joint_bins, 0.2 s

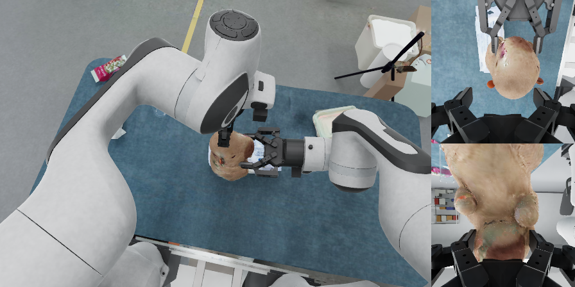R joints 32 -12 -31 -153 77 102 -7, 356 -8 300, -8 98 -18, -100 -8 0, 69. L joints -7 -25 -18 -129 -8 105 19, 378 50 390, 0 0 -100, -100 -8 0, 85. Camera 86 17 1009, 36 7 -93, 20 -98 0

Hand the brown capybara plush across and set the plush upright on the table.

131 133 131 132 135 129 128 89 128 128 128 128 128 128 128 255
